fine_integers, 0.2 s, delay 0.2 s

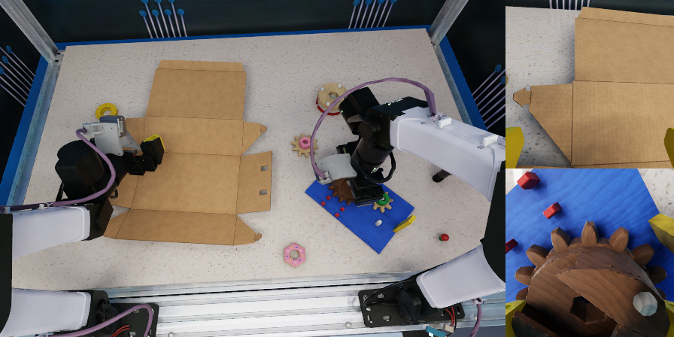R 263 -230 37, -2 0 -100, 99 13 -2, 80. L 378 262 82, 90 -23 -37, -19 -97 14, 93. Camera -1 6 696, 42 -1 -91, -5 -100 -1
26347,-22967,3736,-20612,-23557,238,7990,37840,26174,8184,24289,-1224,16136,9300

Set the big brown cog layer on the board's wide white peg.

26559,-22933,3020,-20664,-23528,183,7339,37843,26164,8205,24278,-1231,16141,9300
